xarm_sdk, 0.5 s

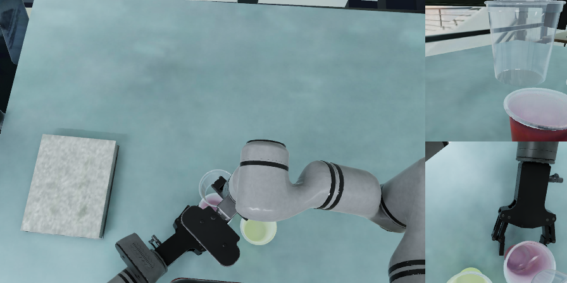R 267 -16 162, 7 9 -99, 64 76 11, 3. L 241 27 34, 67 -66 -34, -70 -71 1, 64. Camera 126 6 963, 30 2 -95, 7 -100 0
right.set_servo_cartesian([266.6, -16.0, 161.6, 173.6, -0.2, 139.8])
right.set_gripper_position(38)
left.set_servo_cartesian([241.4, 26.8, 33.8, 178.0, -70.1, -42.9])
left.set_gripper_position(850)

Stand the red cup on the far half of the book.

right.set_servo_cartesian([247.4, -16.1, 159.8, 173.9, -0.3, 140.2])
right.set_gripper_position(0)
left.set_servo_cartesian([250.1, 18.7, 29.8, 178.8, -69.9, -43.8])
